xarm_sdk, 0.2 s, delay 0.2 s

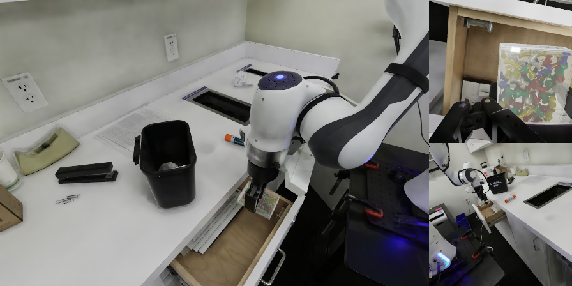R 454 261 10, -1 1 -100, 4 100 1, 70. Camera 398 609 502, 36 -67 -65, -89 -46 -1
arm.set_servo_cartesian([453.6, 261.3, 9.6, 179.7, -0.7, 177.8])
arm.set_gripper_position(676)

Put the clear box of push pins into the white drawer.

arm.set_servo_cartesian([453.6, 270.1, -72.2, 180.3, 0.0, 168.0])
arm.set_gripper_position(290)
